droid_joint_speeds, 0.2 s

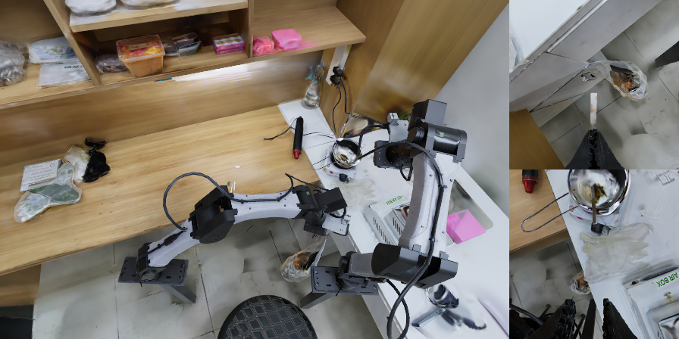R joints -14 77 99 -85 -7 -11, 271 -355 322, 46 1 -89, -2 -100 -3, 20. L joints -73 138 120 -45 0 36, 169 -242 71, 13 -43 -90, -93 27 -26, 2. Camera -176 -2 917, 55 0 -84, 4 -100 3

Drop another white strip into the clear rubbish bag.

[0.00, 0.00, 0.00, 0.00, 0.00, 0.00, 0.79, 0.00, 0.02, 0.01, -0.01, 0.01, 0.01, 1.00]
